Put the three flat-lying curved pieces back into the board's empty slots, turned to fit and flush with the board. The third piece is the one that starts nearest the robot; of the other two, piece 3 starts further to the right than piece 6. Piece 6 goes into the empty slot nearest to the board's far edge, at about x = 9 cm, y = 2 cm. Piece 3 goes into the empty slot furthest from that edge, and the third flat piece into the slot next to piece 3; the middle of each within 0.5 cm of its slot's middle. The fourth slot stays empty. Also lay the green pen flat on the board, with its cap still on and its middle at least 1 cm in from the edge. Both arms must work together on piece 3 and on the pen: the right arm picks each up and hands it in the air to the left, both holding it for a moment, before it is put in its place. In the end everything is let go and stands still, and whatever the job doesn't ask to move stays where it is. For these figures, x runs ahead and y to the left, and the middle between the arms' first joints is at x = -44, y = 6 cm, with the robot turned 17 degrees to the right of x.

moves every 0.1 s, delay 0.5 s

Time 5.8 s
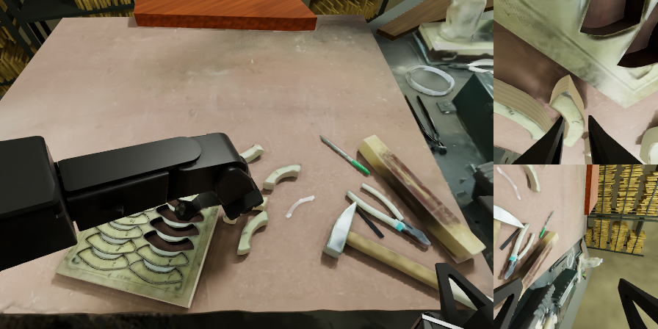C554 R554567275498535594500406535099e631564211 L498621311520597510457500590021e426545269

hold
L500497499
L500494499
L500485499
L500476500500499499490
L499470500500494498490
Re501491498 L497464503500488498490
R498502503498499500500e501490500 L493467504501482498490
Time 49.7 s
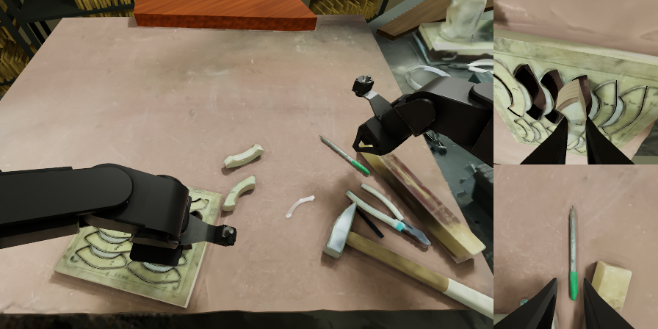C554 R559610340477593530580500560027e593540256 L463615292478596516488514402017e410530260

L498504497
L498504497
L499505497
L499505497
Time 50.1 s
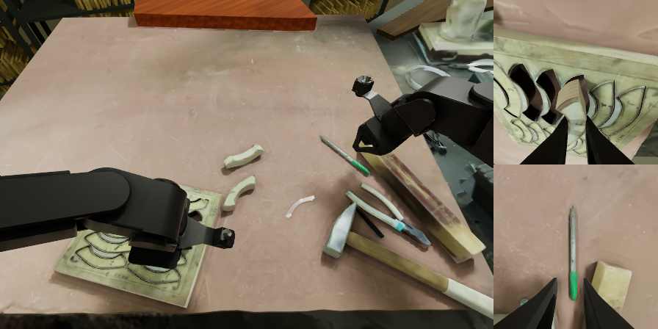C554 R559610340477593530580500560027e593540256 L462616291479596517488514402017e409530260

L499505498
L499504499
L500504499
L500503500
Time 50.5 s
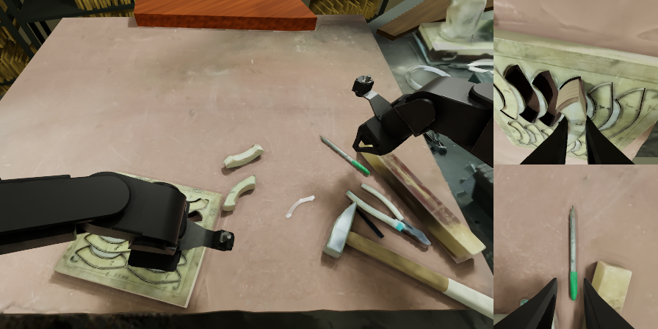C554 R559610340477593530580500560027e593540256 L462617291479596517488514402017e409531260

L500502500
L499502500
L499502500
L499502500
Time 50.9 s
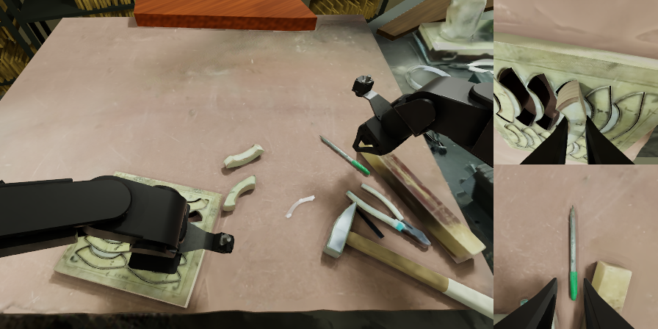C554 R559610340477593530580500560027e593540256 L462618290479596517488514402017e409532260

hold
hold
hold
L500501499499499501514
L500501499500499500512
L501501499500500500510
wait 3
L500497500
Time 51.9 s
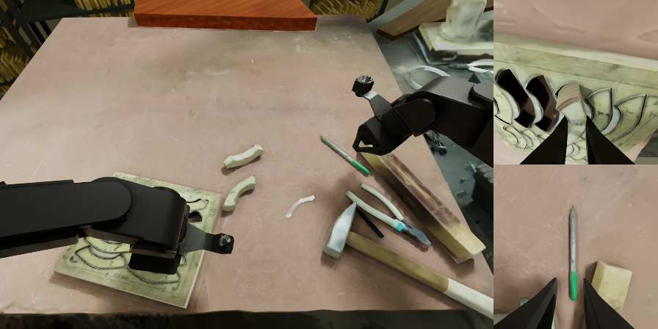C554 R559610340477593530580500560027e593540256 L462618290479596517488514402022e409532260

L501495499
L502487500500501500500
L503480501500502499500
L508475503500507499500
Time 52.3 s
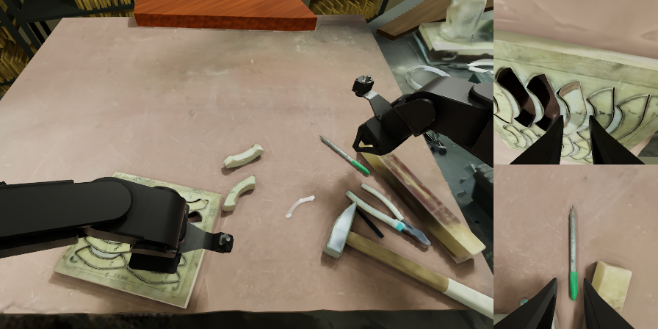C554 R559610340477593530580500560027e593540256 L462618290478596517489514402027e409532260

L511470507501512499500
L518472510501519498500
L524477513502525498500
L526482516503529500500
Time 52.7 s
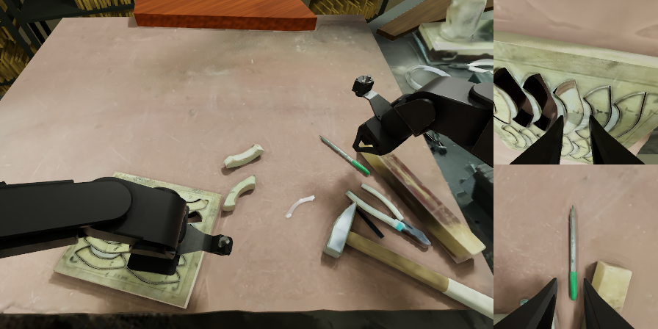C554 R559610340477593530580500560027e593540256 L461618289478596515487512402027e409532260

L527485515502530500500
L528487515502530499500
L529490512500530499500
L530495509499531499506
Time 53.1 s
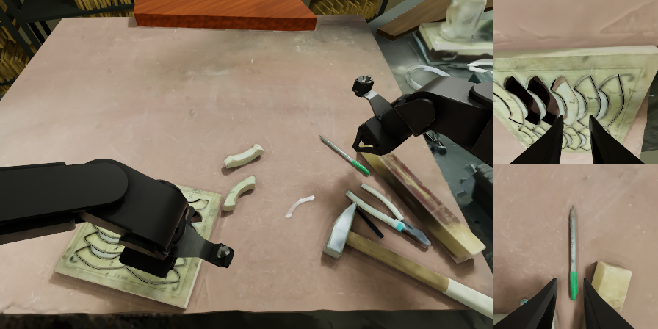C554 R559610340477593530580500560027e593540256 L464613288482597515464508407027e410528260

L533494509499533499506
L535493507498531498500
L537493505497530496500
L532488498499535500500
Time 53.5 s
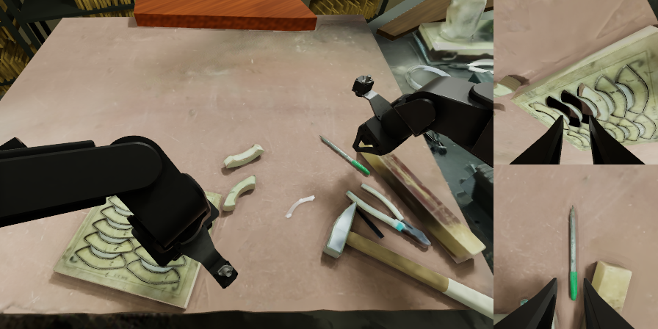C554 R559610340477593530580500560027e593540256 L472609293489597523426507433027e416530262

L528484500503540503500e533428486
L518485503506538508500
L520492507504535505500
L516498504501529505500
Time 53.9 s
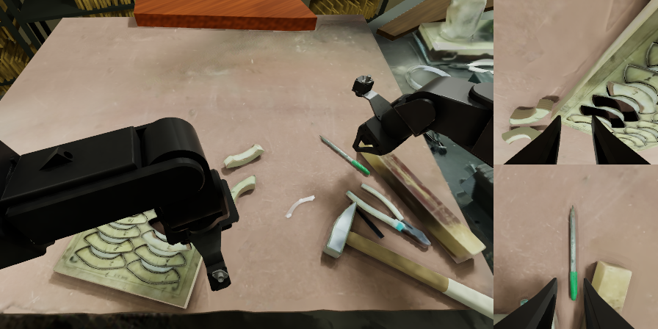C554 R559610340477593530580500560027e593540256 L482610297498597522405505470032e420541267

L515497507503524503500
L513494511504517501500
L509496510503512501500e502504502
L507496509504507501500e498507503
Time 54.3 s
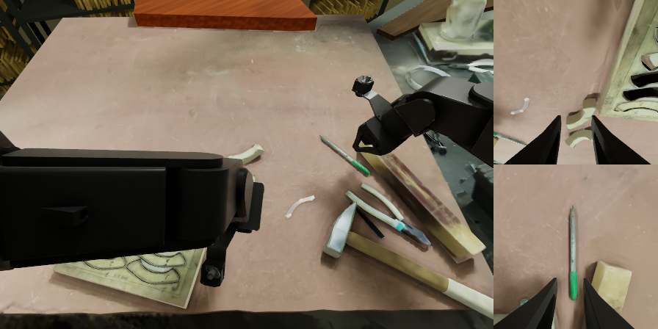C554 R559610340477593530580500560027e593540256 L494607298510597521403505523032e430523264

L507499503
L504500501
L503496502
L503494502
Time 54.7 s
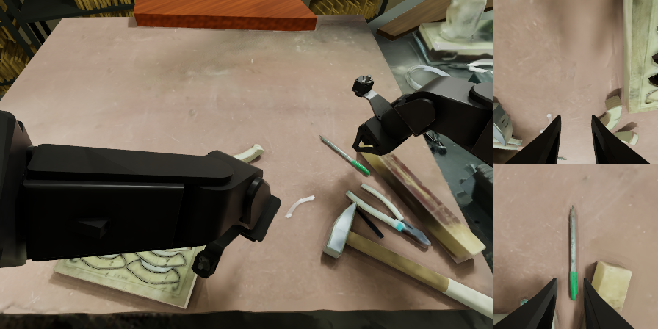C554 R559610340477593530580500560027e593540256 L499609298512598517415501553032e435521263

L503494502
L503494502
L503495502
L502496502
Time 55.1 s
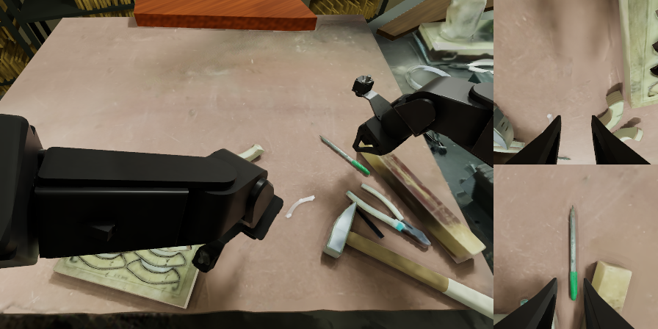C554 R559610340477593530580500560027e593540256 L500610299512598518417500556032e435523264

L501497502
L500498502
hold
L499499505500501500500
L498500510500502500500
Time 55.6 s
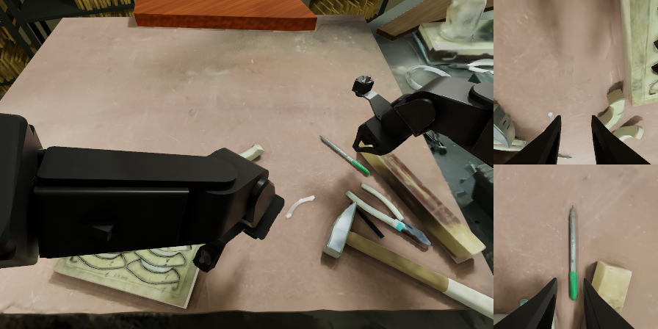C554 R559610340477593530580500560027e593540256 L500610299512598518417500556032e435523264

L493502523500502500500
L490503533500503500500e493515505
L485506542500502500500e493520507
L485511541498501499500
L485512539500500500500
L488514535501500500500
L490525518e498527508
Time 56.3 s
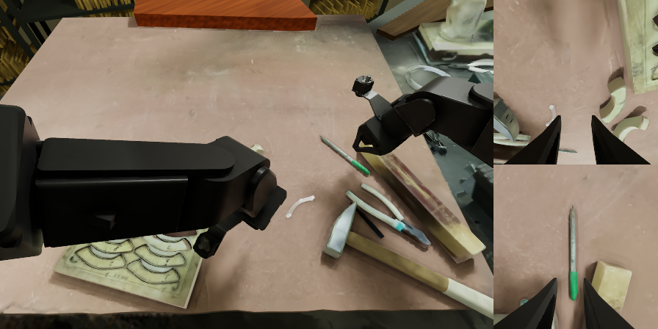C554 R559610340477593530580500560027e593540256 L501608304514597519422499562032e435523265

L495531506e498530508
L503528495496500499500
L501520497
L499511501
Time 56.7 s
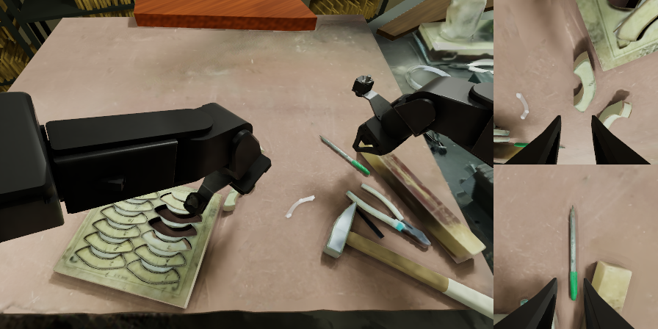C554 R559610340477593530580500560027e593540256 L497609319517597519425500566032e434530267

L500509499
L501508497e497510502
L501508497e497510502
L502508495
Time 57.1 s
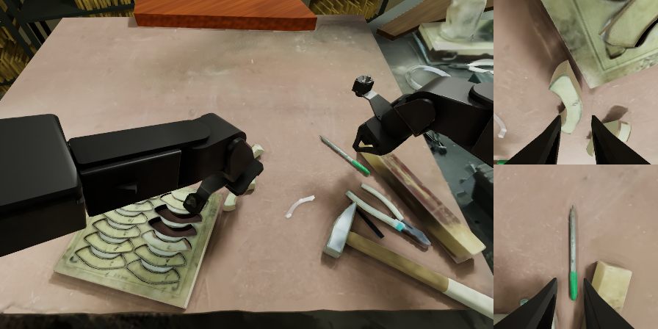C554 R559610340477593530580500560027e593540256 L495619322515597517425500566032e434538269

L500506497
L500504498
L499504498
L499503499
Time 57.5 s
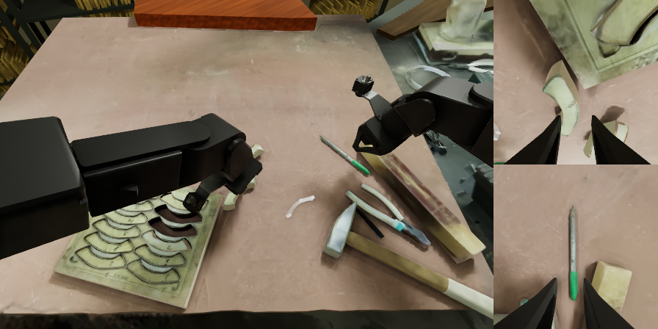C554 R559610340477593530580500560027e593540256 L495619323514597519425499566032e433539269

L500503499
hold
hold
hold
hold
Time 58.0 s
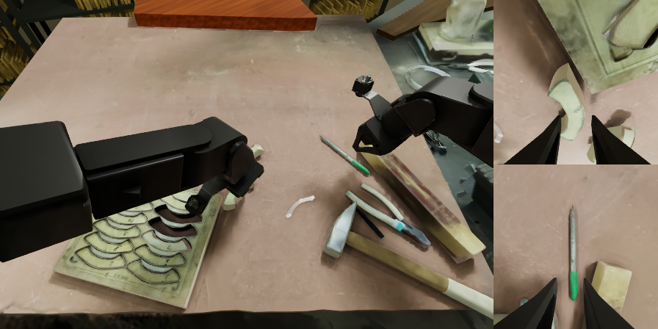C554 R559610340477593530580500560027e593540256 L496621323515597518425500566032e433540270

L500500499
hold
L499500497
L499500495
L498499495
L497499496
L497498499e493502499
L498498499e493502499
hold
